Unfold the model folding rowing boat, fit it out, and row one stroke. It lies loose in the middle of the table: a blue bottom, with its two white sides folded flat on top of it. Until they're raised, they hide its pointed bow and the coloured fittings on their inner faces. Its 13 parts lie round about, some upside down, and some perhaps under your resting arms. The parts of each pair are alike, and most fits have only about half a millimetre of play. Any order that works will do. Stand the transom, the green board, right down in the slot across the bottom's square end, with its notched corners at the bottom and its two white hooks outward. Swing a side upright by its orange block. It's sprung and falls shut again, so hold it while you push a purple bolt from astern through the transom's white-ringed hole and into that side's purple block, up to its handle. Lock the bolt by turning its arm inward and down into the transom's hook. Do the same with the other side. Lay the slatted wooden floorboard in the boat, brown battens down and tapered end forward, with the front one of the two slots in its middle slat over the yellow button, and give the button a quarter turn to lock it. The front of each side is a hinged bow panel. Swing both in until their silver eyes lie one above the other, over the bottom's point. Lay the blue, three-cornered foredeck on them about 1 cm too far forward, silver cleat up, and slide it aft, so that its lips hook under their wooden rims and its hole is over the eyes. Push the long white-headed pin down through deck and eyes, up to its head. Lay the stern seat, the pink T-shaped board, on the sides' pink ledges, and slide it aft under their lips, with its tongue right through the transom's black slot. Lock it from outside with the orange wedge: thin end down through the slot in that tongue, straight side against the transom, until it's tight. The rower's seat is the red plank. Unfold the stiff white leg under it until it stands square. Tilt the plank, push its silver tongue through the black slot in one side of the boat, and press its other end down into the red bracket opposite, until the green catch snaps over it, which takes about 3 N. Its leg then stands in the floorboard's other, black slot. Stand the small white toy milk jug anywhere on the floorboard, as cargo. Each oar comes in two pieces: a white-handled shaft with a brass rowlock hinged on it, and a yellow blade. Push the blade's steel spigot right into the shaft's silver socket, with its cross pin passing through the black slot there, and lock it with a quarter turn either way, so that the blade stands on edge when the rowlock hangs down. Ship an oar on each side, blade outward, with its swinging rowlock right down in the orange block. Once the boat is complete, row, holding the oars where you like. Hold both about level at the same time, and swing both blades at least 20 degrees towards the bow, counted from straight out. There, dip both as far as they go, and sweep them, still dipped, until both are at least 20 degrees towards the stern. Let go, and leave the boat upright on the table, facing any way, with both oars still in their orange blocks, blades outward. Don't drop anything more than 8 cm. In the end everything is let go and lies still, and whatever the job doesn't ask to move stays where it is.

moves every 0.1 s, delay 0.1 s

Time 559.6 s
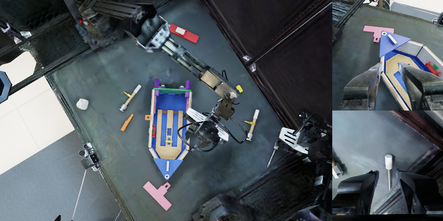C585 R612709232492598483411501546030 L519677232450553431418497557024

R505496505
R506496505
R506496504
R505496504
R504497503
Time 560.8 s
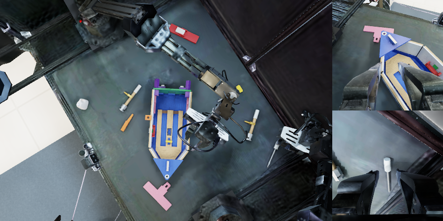C585 R613708234494599485411501546030 L519677232450553431418497557024

R498516498500493501500
R496514496499495501500
R495514495498497501500
R495514494498497502500
R495514495498498502500
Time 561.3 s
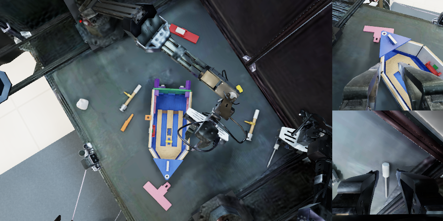C585 R614712234496599486409502542030 L519677232450553431418497557024

R495513495498498502500
R495513495
R494514494498498501500
R495511494
R495508495
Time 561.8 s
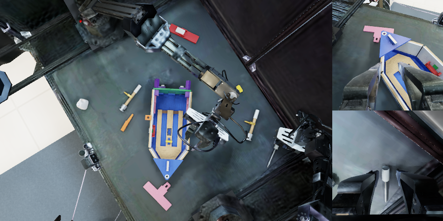C585 R614715234496599486409502541030 L519677232450553431418497557024

R494506495498499502500
R494506495498499502500
R495505496
R495505496
R495504497
R497503498
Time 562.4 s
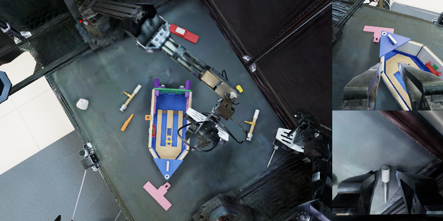C585 R613716233495599485409501541030 L519677232450553431418497557024

R497501499
hold
hold
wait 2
R500500500500500500470
R500500500500500500470
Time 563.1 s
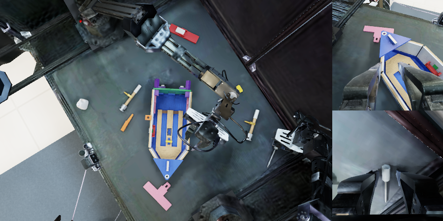C585 R613717233494599485408501540017 L519677232450553431418497557024

R500500500500500500483
R500500500500500500487
R500500501500500500487
R500500500500500500487
R500493500
R500485501
R492476499503500498490
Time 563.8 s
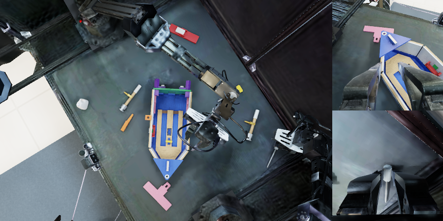C585 R612715232494598483408501540014 L519677232450553431418497557024

R485465500508501495490
R474467498511502493490
R467474496513503492490
R464478495514503491490
R476485496510503494490
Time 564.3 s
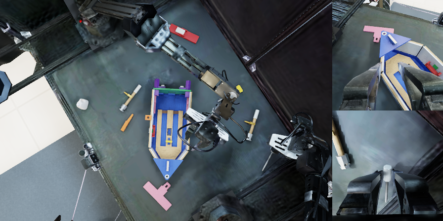C585 R601705230502600496409504542013 L519677232450553431418497557024

R476486496509503495490
R472485494511503494490
R465482494513503492490
R474487497510502494490
R475488496510502494490
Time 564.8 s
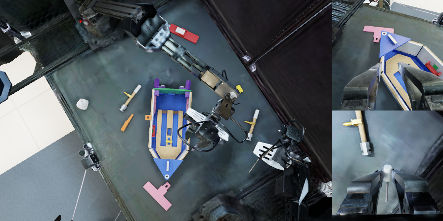C585 R588699227512599511411506546013 L519677232450553431418497557024

R472486494511503494490
R466484494512502493490
R464484494512501493490
R465484493512501492490
R474489495509501494490
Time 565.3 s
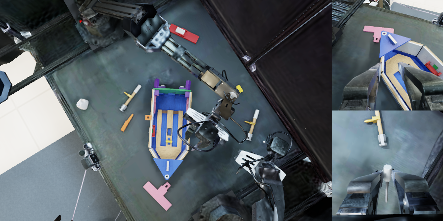C585 R575693224522594526414507551013 L519677232450553431418497557024

R475489495509500494490
R473489493509502494490
R467487493510501493490
R466487493510500493490
R468486492510500492490
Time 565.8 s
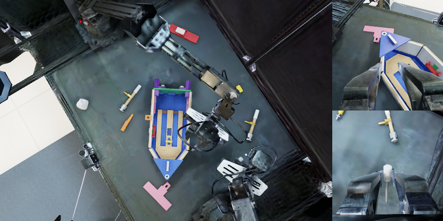C585 R562687221532587538417506555013 L519677232450553431418497557024

R467486492510501491490
R466485492510501490490
R465485492511501490490
R473487495509501492490
R471484497510502492490
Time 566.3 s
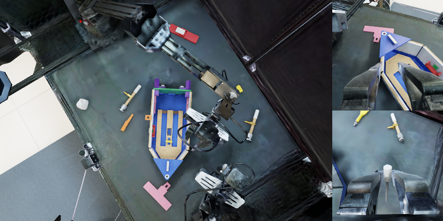C585 R546681216543575551419507558013 L519677232450553431418497557024

R468482497511503492490
R462481495512502491490
R461480495513502491490
R461480494514503491490
R460480494514503491490
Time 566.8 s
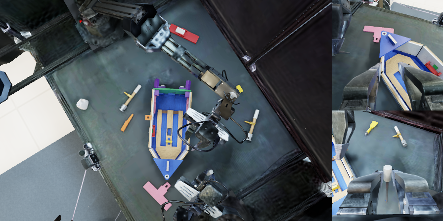C585 R531674213554559560422507563013 L519677232450553431418497557024

R473486497510502494490
R472486496510502494490
R468484496512504493490
R461481493514503492490
R472486495510502495490
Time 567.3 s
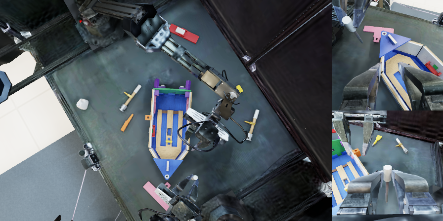C585 R519668211561545565425506566013 L519677232450553431418497557024

R472485495510502495490
R469484495512503495490
R468484494512502494490
R472486495510502495490
R477493496509502496490
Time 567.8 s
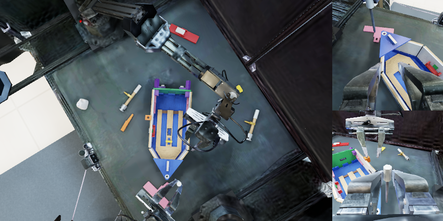C585 R508663208566531569427505568013 L519677232450553431418497557024

R481499497508501497490
R484502497507501498490
R486501498506501499490
R490499499505501500490
R494501500504500500490
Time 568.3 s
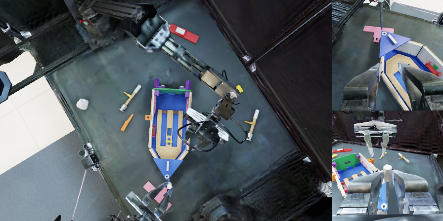C585 R502664207569523569429503570013 L519677232450553431418497557024

R495503500
R497505501
R497507501
R498505501
R499502500
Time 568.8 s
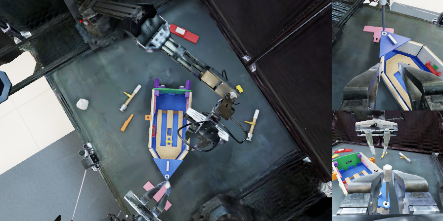C585 R501667207568522570428502570013 L519677232450553431418497557024

hold
hold
hold
hold
hold
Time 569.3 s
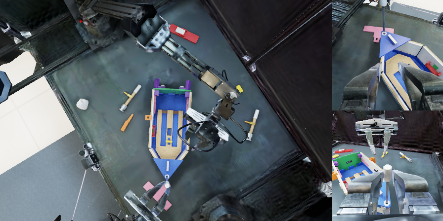C585 R501667207568522570428501570013 L519677232450553431418497557024

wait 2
R500501500
R500503501499500500490
R500504501
R500505501
R501505500
R501505500
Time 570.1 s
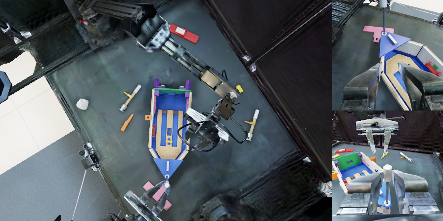C585 R501668207568521570428501569013 L519677232450553431418497557024

R500504500
R500504500
R500505500
R501506500
R501506500
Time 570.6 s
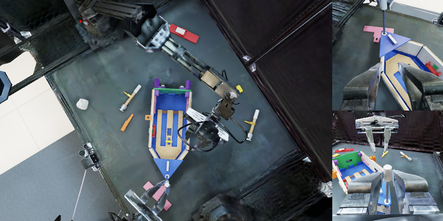C585 R501670207568521570428501569013 L519677232450553431418497557024

R501506500
R500504500
R500503500
hold
hold
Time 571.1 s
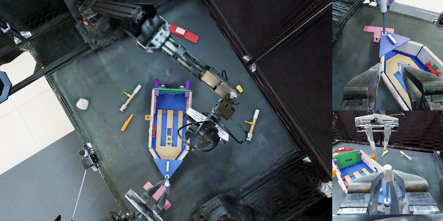C585 R501671207568521570428501569013 L519677232450553431418497557024

hold
R500502500
R501503499
R500505500
R500506500
R500510500
R501514500
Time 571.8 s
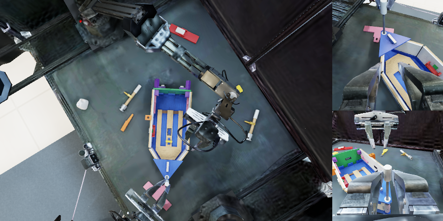C585 R501673206568522570428501570013 L519677232450553431418497557024

R500520500
R500523500
R500525500
R501524500
R501517500
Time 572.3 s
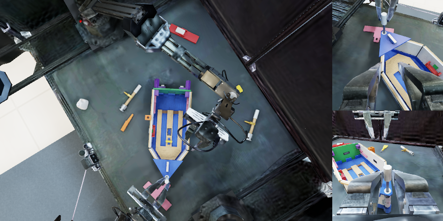C585 R501682206568522570428501569013 L519677232450553431418497557024

R501514500
R501512500
R501512500
R501510500
R501508500
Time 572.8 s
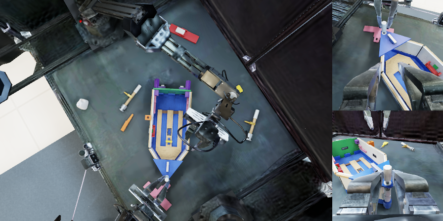C585 R501688206568522570428501569013 L519677232450553431418497557024

R501507500
R501508500
R501508500
R501506500
R501505500
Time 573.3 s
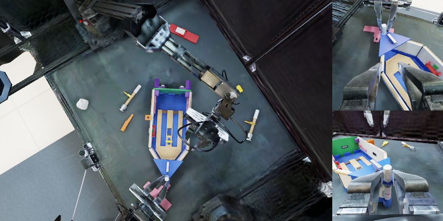C585 R501689206568520571428501569013 L519677232450553431418497557024

R500506500
R501506500
R501506500
R501506500
R501506500
R501506500
R500506500
R501506500
R501505500
R501505500
R501506500
R500506500
R501506500
R500503500
R500501500
R500502500498501501524
R500501500498501501524
R500501500499501501518
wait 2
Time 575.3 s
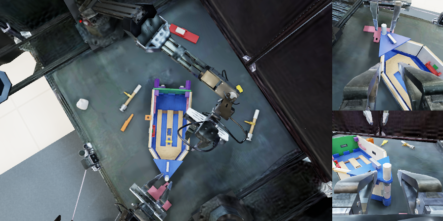C585 R501690206568521570428501569035 L519677232450553431418497557024

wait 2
R496494497
R493490494
R489486488498500501500
R486484484498499502500
R487493481494499507515
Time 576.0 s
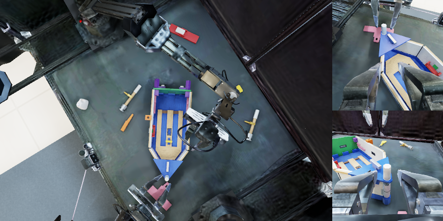C585 R498687203569524568429502571038 L519677232450553431418497557024

R489504480490499511515
R492514480486499514508
R493519481484499516500
R494521480484499516500
R496522480484499516500
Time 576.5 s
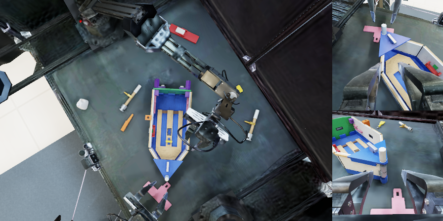C585 R495694196563548561430501571050 L519677232450553431418497557024

R497522480484499515500
R497520482486499514500
R498514486490499510500
R500511489492499508500
R500511490492499507500
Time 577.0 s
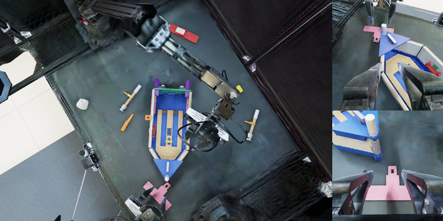C585 R494703189551570550430501571050 L519677232450553431418497557024

R500509491493499507500
R500508492494499506500
R501506493494499505500
R501506494495499504500
R501506495495500504500
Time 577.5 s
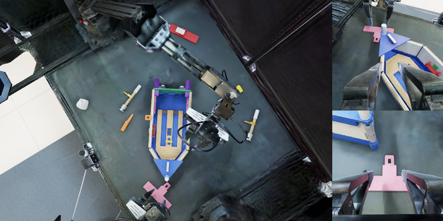C585 R493706186545578544429501570050 L519677232450553431418497557024

R501506496495500504500
R502503498497500503500
R502501499
R503500499
R502499500
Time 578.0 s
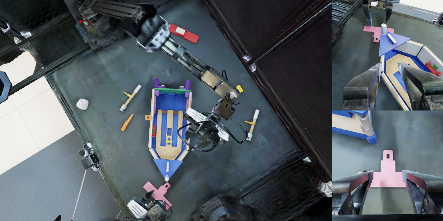C585 R493708185542581541429501571050 L519677232450553431418497557024

R502499500
R502499500
hold
hold
hold
hold
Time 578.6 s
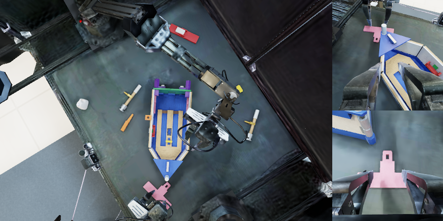C585 R494708185542581541429501571050 L519677232450553431418497557024

hold
R502506502
R503512504
R504514505
R504512504
R504511503
R504511503
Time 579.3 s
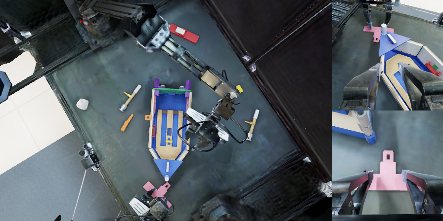C585 R494711187540582541428500570050 L519677232450553431418497557024

R504511503
R505511503
R504510503
R504510503
R503508501
